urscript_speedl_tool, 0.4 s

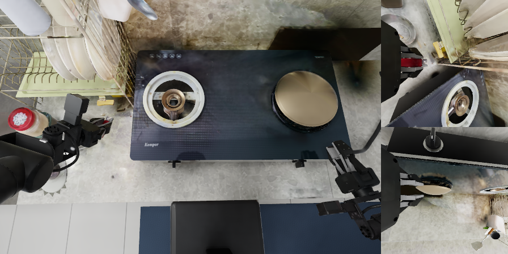R 423 592 107, -21 23 95, -5 -97 22, 27. L -292 673 204, 24 82 52, 91 0 -42, 25. Camera 826, 0 96 28, 100 0 0

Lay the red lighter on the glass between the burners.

speedl(in_tool([0.000, 0.000, 0.000, 0.00, 0.00, 0.00]), a=5) # right
rq_move(193) # right
speedl(in_tool([0.084, 0.223, -0.092, -0.17, -0.01, 0.23]), a=5) # left
rq_move(255) # left
